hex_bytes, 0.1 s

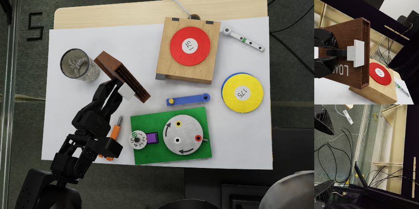R 560 670 323, -20 57 80, 97 0 24, 92. L -232 682 133, 33 41 85, 39 76 -52, 14. Camera 865, -17 98 10, 99 17 0

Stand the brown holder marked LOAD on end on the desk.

8008008008008008000007E78127F68577EE72BFFF
